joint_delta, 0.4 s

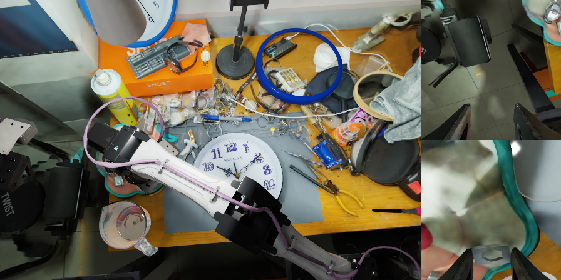R joints 56 152 139 -76 -8 103, 265 152 29, -10 9 -99, -72 -69 1, 30. L joints 18 93 85 -82 0 39, 269 376 188, -1 0 -100, -34 -94 0, 35. Camera 146 -1 760, 27 -2 -96, -8 -100 0

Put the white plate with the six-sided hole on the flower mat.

R499499481519499499513 L500500500500500500499
